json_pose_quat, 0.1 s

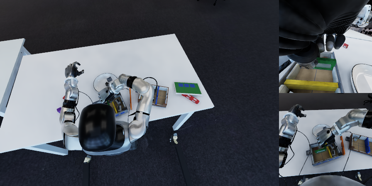R 234 23 99, 0 -2 -100, 27 -96 2, 7, tips -9 -86 129, -10 -106 128, 0 -81 80, 14 -82 76, 29 -85 72. L 468 175 180, 64 -48 -60, 77 43 48, 34, tips -8 69 135, -10 116 133, 0 80 79, 14 84 74, 31 84 74. Camera -142 -125 831, 50 -6 -87, -14 -99 0
{"right": {"position": [0.234, 0.023, 0.099], "rotation": [0.012, 0.991, 0.136, -0.004], "gripper": 0.007, "thumb": [-0.009, -0.086, 0.129], "index": [-0.010, -0.106, 0.128], "middle": [0.000, -0.081, 0.080], "ring": [0.014, -0.082, 0.076], "little": [0.029, -0.085, 0.072]}, "left": {"position": [0.468, 0.175, 0.180], "rotation": [0.448, 0.535, 0.717, -0.002], "gripper": 0.034, "thumb": [-0.008, 0.069, 0.135], "index": [-0.010, 0.116, 0.133], "middle": [0.000, 0.080, 0.079], "ring": [0.014, 0.084, 0.074], "little": [0.031, 0.084, 0.074]}}

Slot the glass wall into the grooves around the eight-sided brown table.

{"right": {"position": [0.239, 0.040, 0.098], "rotation": [0.000, 0.989, 0.145, 0.000], "gripper": 0.000}, "left": {"gripper": 0.037, "thumb": [-0.007, 0.070, 0.135]}}
